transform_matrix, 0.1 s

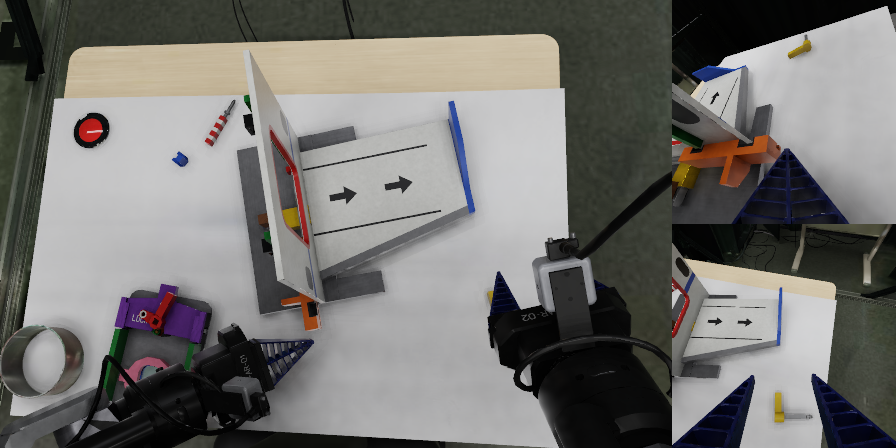R 244 -319 201, 72 19 -66, 26 -97 0, 58. L 164 -58 50, 41 -81 -41, -89 -26 -38, 0. Camera 155 -203 856, 21 13 -97, 3 -99 -13
right matrix: 0.641 0.255 0.724 0.244 0.167 -0.967 0.193 -0.319 0.749 -0.003 -0.662 0.201; gripper: 0.058
left matrix: -0.207 -0.887 0.413 0.164 -0.525 -0.256 -0.812 -0.058 0.826 -0.385 -0.412 0.050; gripper: 0.000

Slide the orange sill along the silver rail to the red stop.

right matrix: 0.641 0.255 0.724 0.244 0.166 -0.967 0.193 -0.319 0.749 -0.003 -0.662 0.201
left matrix: -0.208 -0.886 0.415 0.175 -0.523 -0.258 -0.812 -0.060 0.827 -0.386 -0.410 0.052
